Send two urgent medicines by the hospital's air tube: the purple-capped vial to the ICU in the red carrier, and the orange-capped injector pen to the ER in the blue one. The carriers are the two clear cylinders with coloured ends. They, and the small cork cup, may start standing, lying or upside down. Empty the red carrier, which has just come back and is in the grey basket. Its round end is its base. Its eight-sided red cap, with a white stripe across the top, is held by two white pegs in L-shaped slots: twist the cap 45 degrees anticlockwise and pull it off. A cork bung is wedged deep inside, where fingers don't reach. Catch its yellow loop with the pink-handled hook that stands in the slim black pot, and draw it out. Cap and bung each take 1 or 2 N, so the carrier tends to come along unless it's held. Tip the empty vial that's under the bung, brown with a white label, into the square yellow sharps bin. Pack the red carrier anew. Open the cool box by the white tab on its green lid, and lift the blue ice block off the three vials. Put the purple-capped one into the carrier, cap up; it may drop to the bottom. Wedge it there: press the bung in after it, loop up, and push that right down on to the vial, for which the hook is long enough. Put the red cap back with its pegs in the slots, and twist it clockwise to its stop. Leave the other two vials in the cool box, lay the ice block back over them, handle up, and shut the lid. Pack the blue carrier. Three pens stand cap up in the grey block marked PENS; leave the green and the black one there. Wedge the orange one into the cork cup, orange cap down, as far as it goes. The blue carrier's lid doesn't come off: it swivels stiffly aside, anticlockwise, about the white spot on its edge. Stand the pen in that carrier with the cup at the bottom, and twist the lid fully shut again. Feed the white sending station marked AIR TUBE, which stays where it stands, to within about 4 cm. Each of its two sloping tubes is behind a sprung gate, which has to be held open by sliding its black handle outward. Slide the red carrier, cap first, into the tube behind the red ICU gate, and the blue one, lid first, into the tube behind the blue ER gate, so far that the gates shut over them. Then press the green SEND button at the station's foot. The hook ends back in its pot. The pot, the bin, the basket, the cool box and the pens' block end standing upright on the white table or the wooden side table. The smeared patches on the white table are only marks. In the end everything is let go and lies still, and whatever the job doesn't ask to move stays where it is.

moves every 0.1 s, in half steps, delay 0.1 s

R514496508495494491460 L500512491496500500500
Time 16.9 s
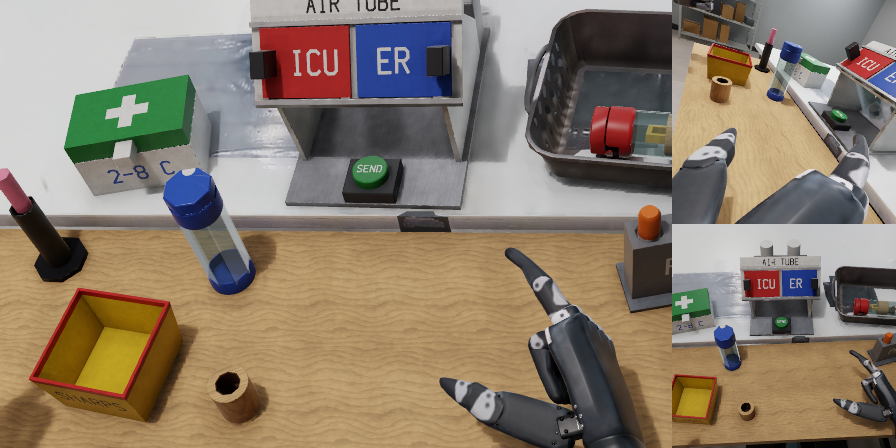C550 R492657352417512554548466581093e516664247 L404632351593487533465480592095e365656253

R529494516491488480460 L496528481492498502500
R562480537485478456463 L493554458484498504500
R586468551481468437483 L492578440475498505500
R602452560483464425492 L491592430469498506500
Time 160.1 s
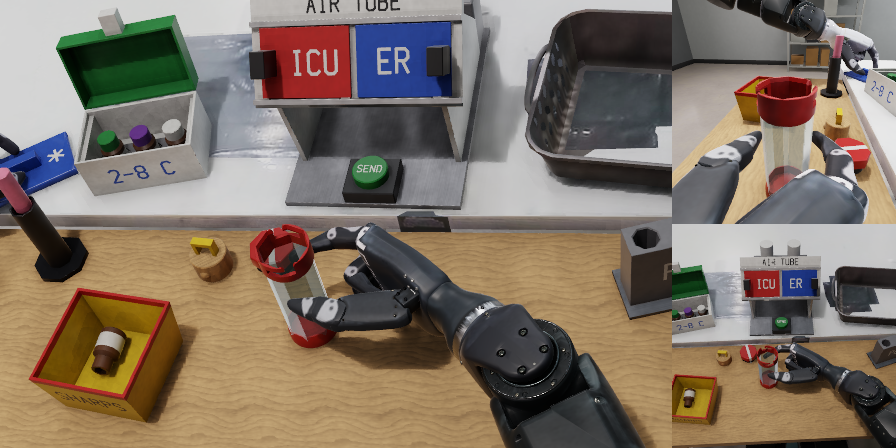C550 R456662370401510500500502600041e518654286 L375670427542584535462481590029e357619330

L502504499
L503504498
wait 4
L498488497
L494476494
L506452490499512507500
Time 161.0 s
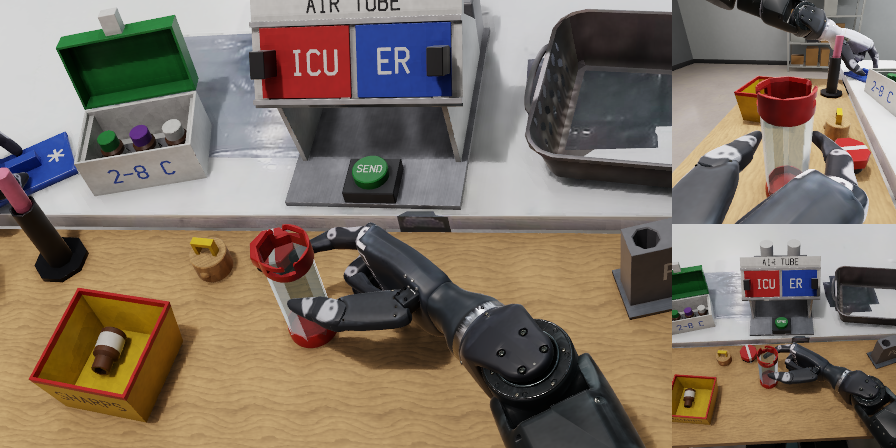C550 R456662370401510500500502600041e518654286 L377669426542584535463481591029e356619330

L514438488501522513500
L547428490501540527500
L574424493503552537500
L594430496503558546500
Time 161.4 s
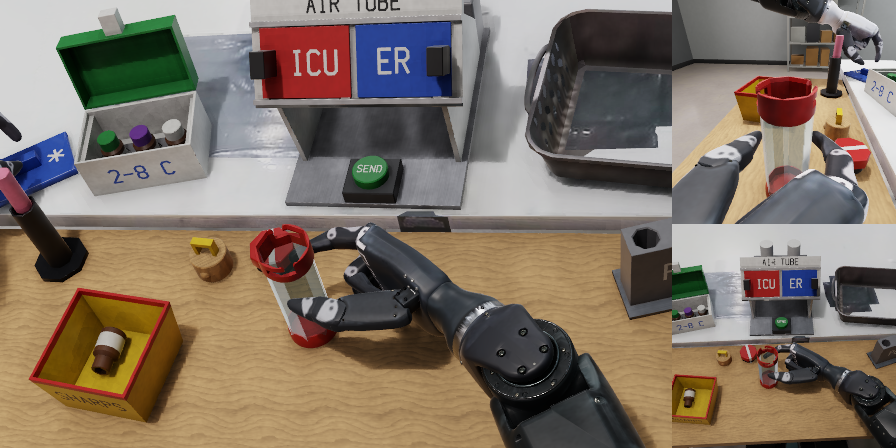C550 R456662370401510500500502600041e518654286 L382661423535590526484479596029e352611331

L600436499504558553500
L599458502501552559500
L600472504501548564500
L602498507499542560500
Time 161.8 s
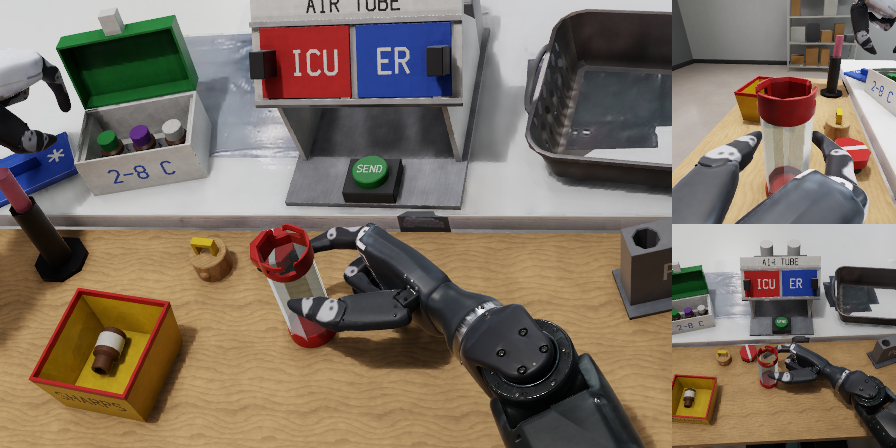C550 R456662370401510500500502600041e518654286 L398653422504598517527482595029e358600339

L598514512497536557500
L570520511497522540500e590502534
L551516508498514526500e566512520
L521510504497504511500
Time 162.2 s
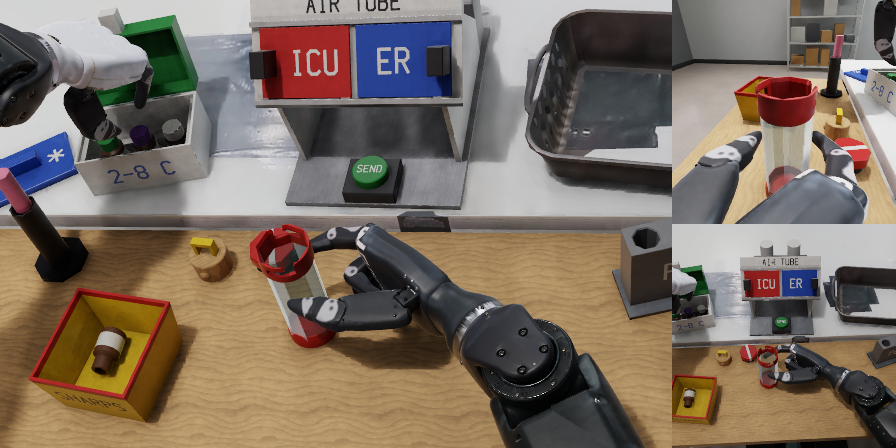C550 R456662370401510500500502600041e518654286 L414656423474595518551497586029e374597347

L505504502
hold
hold
hold
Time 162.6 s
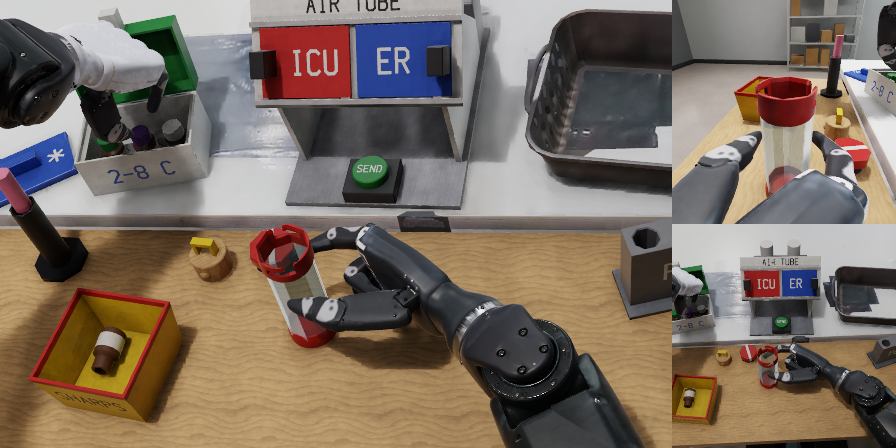C550 R456662370401510500500502600041e518654286 L415658423471594517552500585029e377598348

L498496501
hold
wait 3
L498510501
L495518503
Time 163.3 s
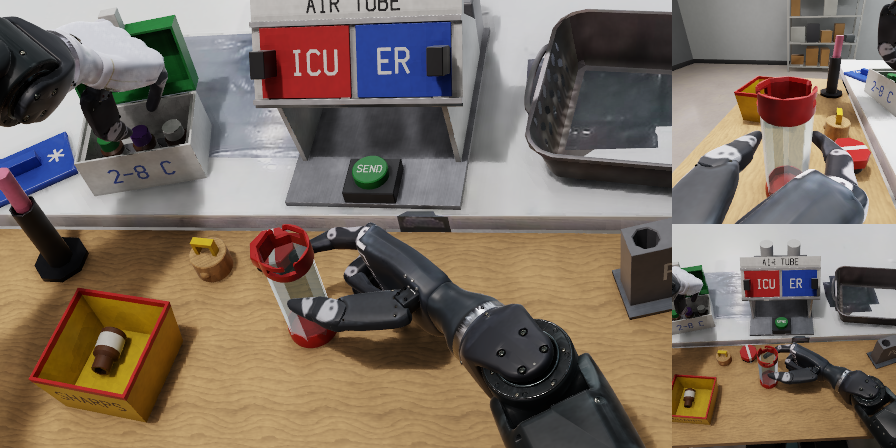C550 R456662370401510500500502600041e518654286 L415658423471594517552500586029e378598348

L493524504
L497528502
L498526501
L498522501
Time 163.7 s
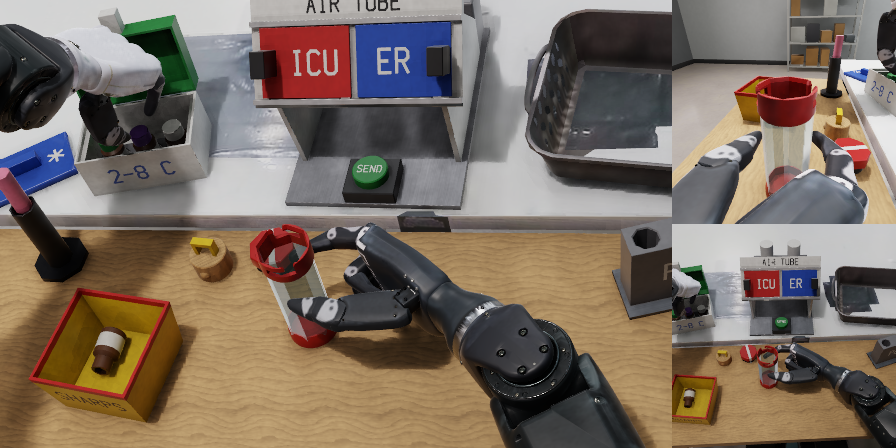C550 R456662370401510500500502600041e518654286 L413661424471594517551500586029e378599348

L498518501
L498518501
L498518501
L500518500
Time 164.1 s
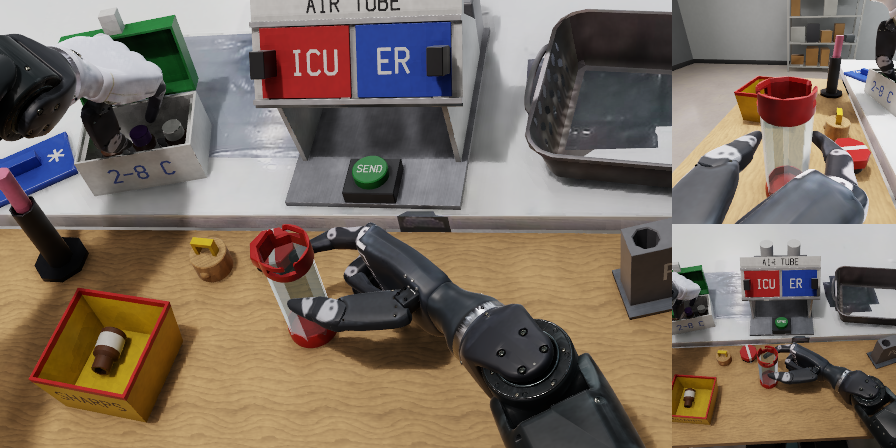C550 R456662370401510500500502600041e518654286 L413663425471594517551500586029e379601348

L500514500500502500468
L502510499500502500468
L502506499500502500486
L503506498500502500486
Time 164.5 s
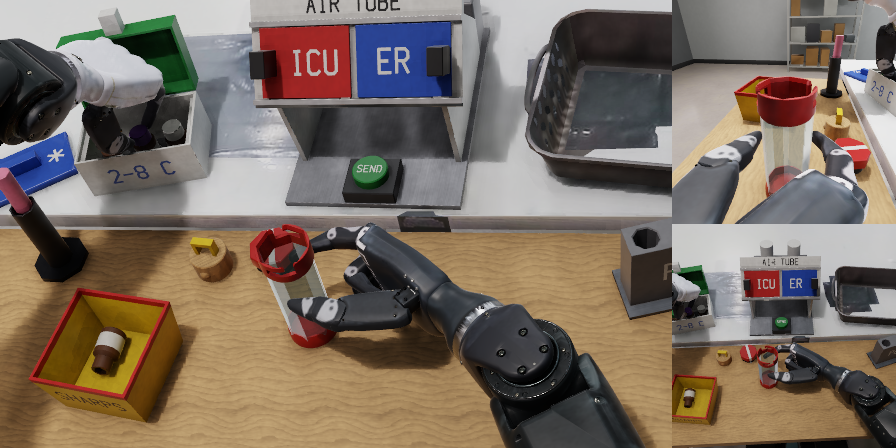C550 R456662370401510500500502600041e518654286 L412664425471594517551500586017e380602348

L503506498500500500486
L503506496
L503506496
L501506497
L501506497
L501506497
L503506496
L503506496
L501506497
L501502497
L501498497
L501480497
L502462499
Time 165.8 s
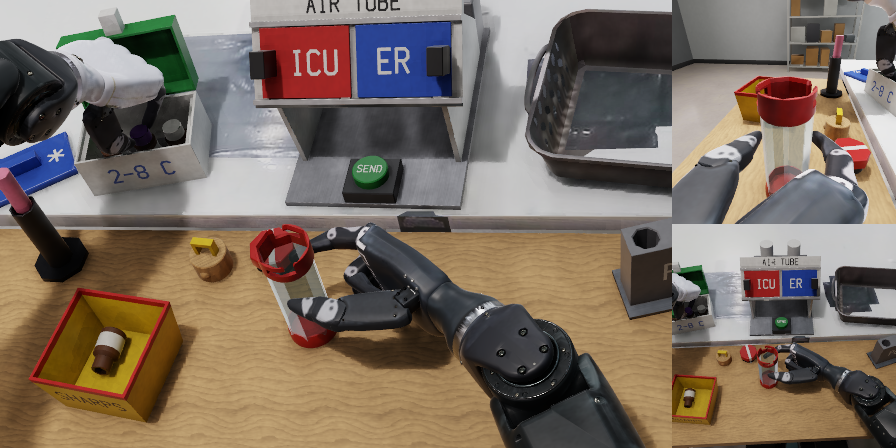C550 R456662370401510500500502600041e518654286 L412664425471594517551500586017e379601348

L506436494502506499490
L510414492504510500490
L525408470506526499490
L537410452509540500490
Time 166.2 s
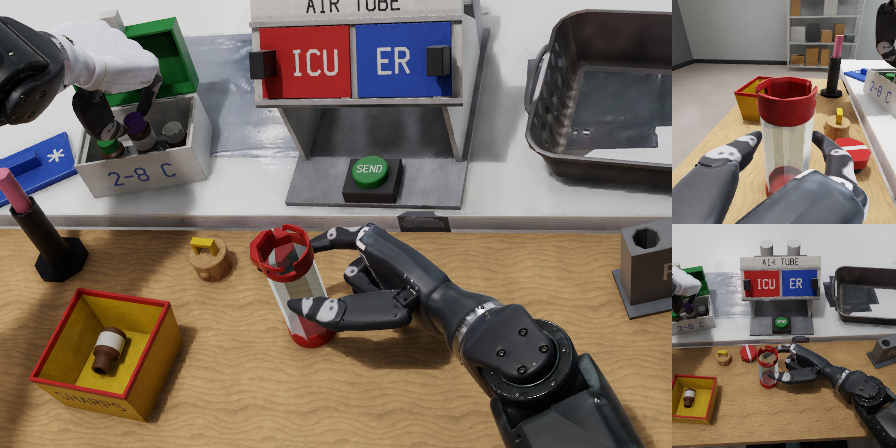C550 R456662370401510500500502600041e518654286 L415655422472594519557500582017e374596348

L552418430507552501490
L562424422510556501490
L571432417509560500490e464472485
L575442412507560501490e476478490
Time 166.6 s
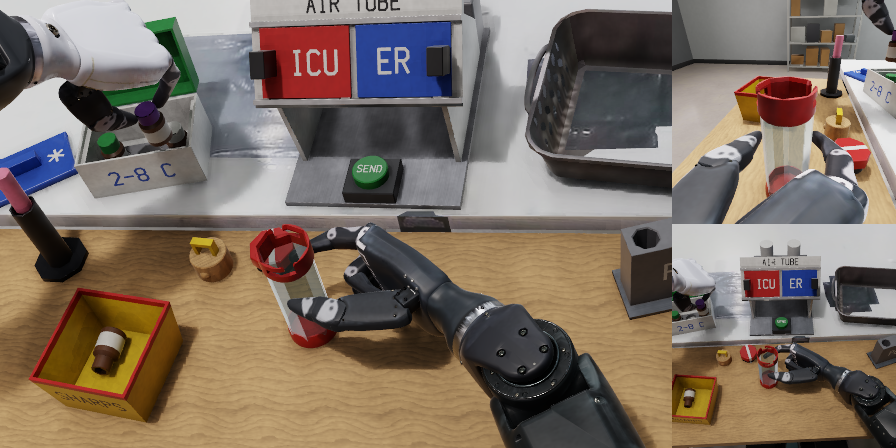C550 R456662370401510500500502600041e518654286 L427642407480593532582498557017e366587345

L578456411506556499490
L582468409503554498490
L582482409500552500490
L580494410497550502490
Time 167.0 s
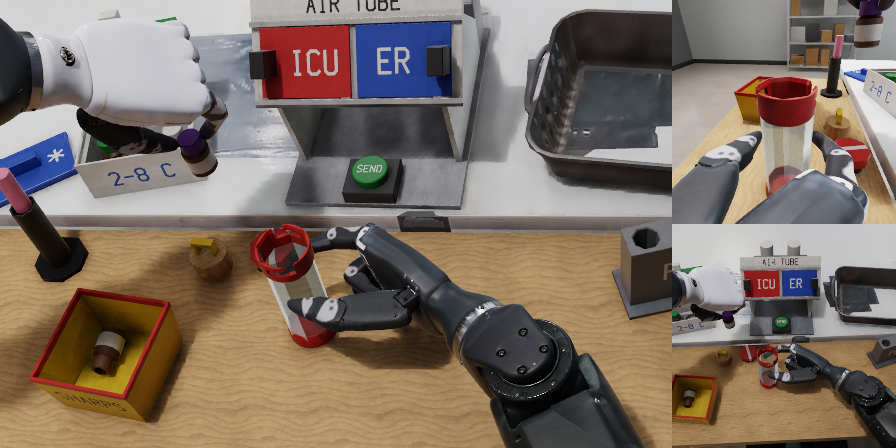C550 R456662370401510500500502600041e518654286 L441636389494592538598497522017e364585345

L573508413494544501490
L563514424494538501490e538484515
L541512450497524502490e529476511
L526504469498516501490
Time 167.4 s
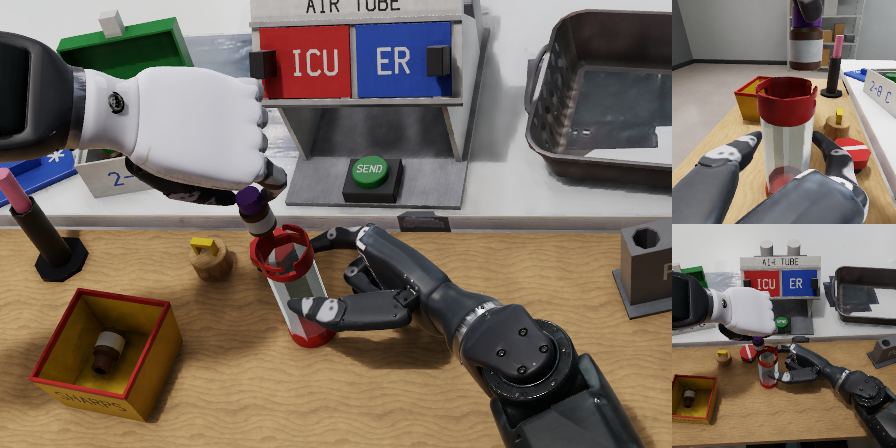C550 R456662370401510500500502600041e518654286 L454639373503594534600499494017e370584347

L514496488500506500490
L505494497
L502496499
L500496500
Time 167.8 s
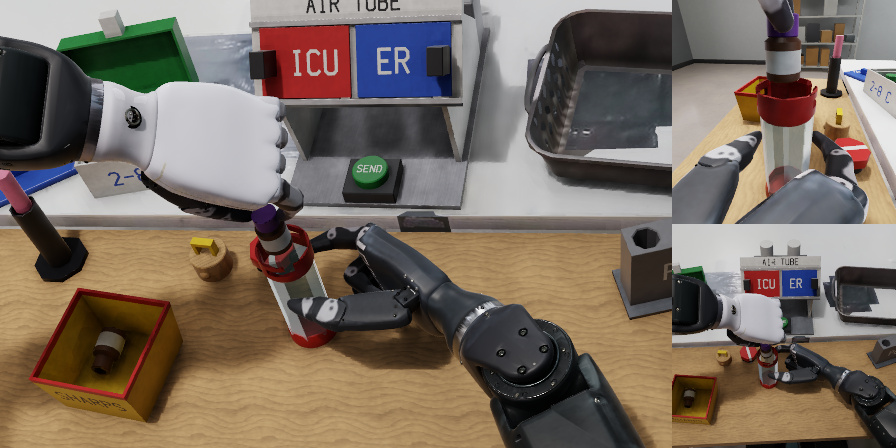C550 R456662370401510500500502600041e518654286 L456639370505594534599499489017e372582348

L500496500
L499496503
L499496503
hold
hold
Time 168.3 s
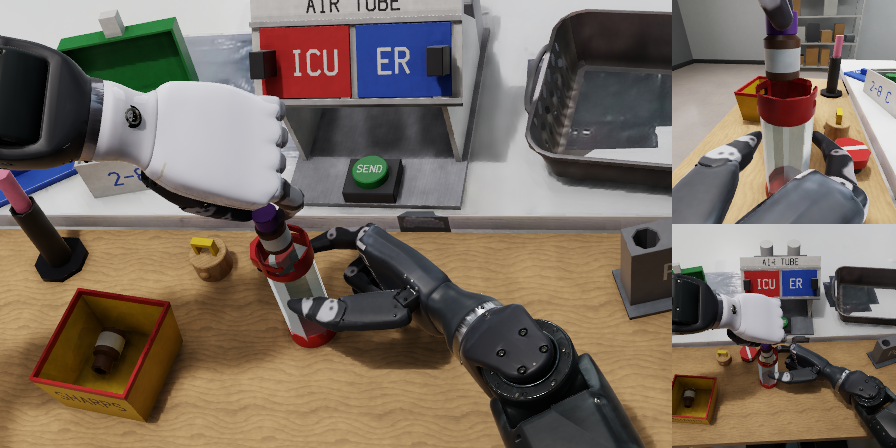C550 R456662370401510500500502600041e518654286 L457639370505594534599499489017e372582348

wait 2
L501504502
L503510505499500503490
L502520503
L503524501e514490504
L502524499e512486505
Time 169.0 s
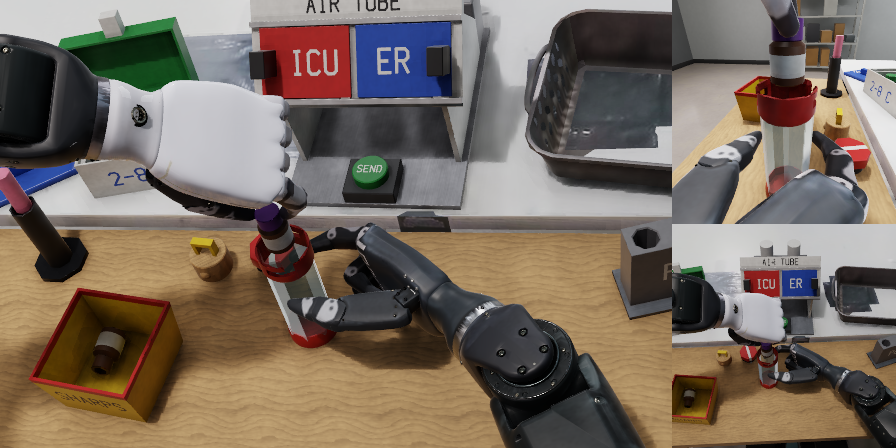C550 R456662370401510500500502600041e518654286 L457641371503594533599500490017e373582349

L501520502
L505508502
L504510500
L503514501e508492502
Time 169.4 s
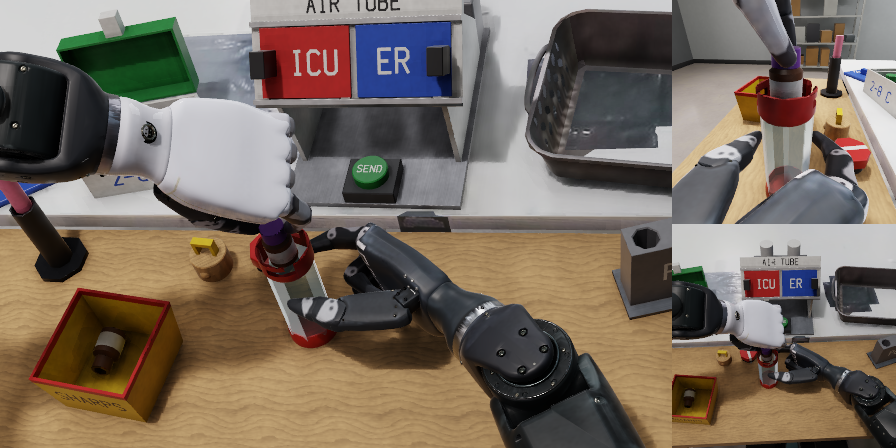C550 R456662370401510500500502600041e518654286 L457644371503594533599501490017e375581349

L502516499e511490503
L502512499
L504502500
L506498499
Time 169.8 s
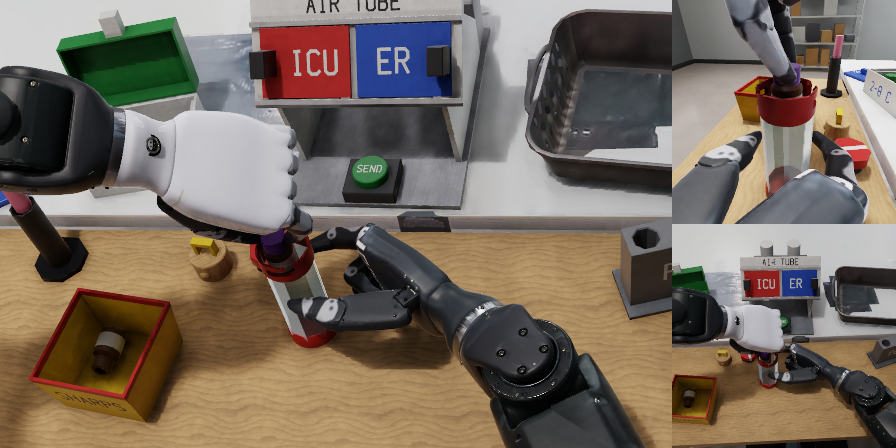C550 R456662370401510500500502600041e518654286 L456647371502594533599501490017e376580349

L504498500
L504498500
L504498500
hold
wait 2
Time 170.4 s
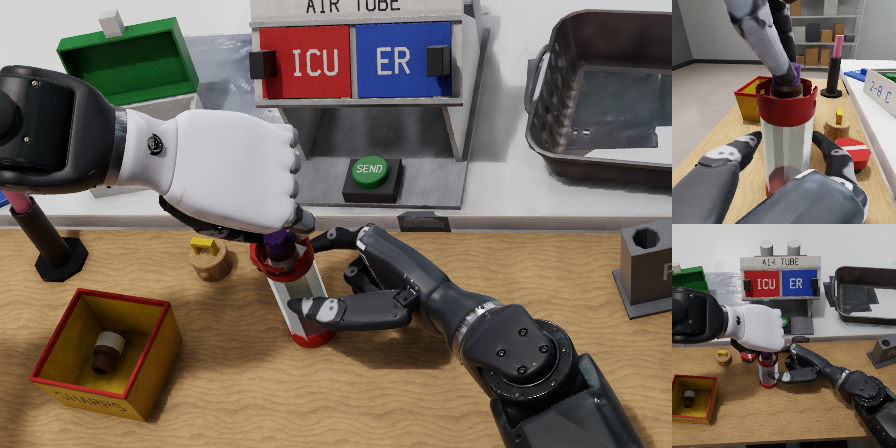C550 R456662370401510500500502600041e518654286 L457647371503594533599501490017e376580349

hold
L500500500500500500515
L500500500500500500515
L500500500500500500512
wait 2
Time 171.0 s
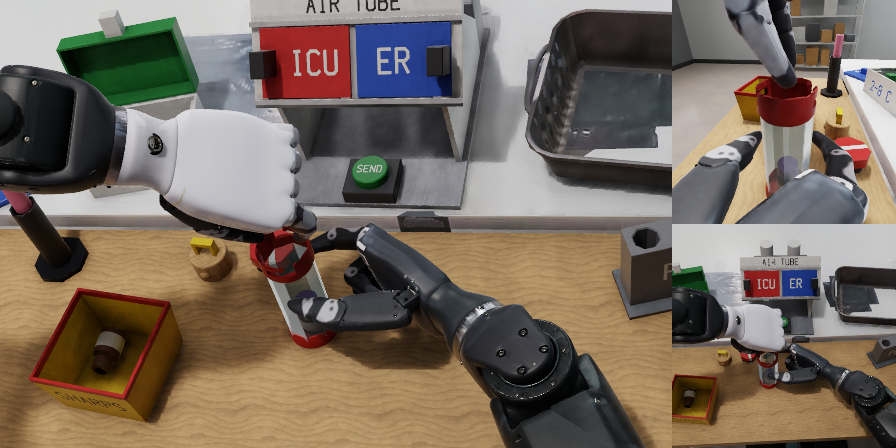C550 R456662370401510500500502600041e518654286 L457647371503594533599501490023e376580349

hold
hold
L500490500
L500480500
L499460510491490489506
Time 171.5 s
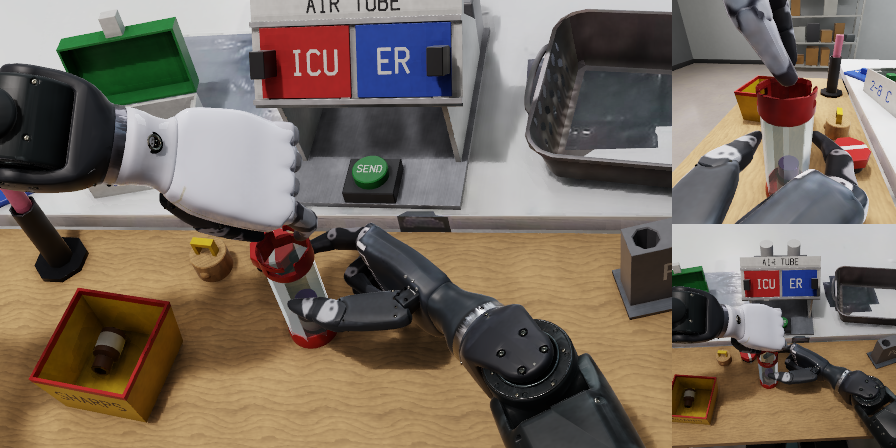C550 R456662370401510500500502600041e518654286 L457646371503594534599500490023e375580349

L497446520482482480506
L477440545475462468500e452490483
L465442561470448459500e439502477
L433452576473436460500
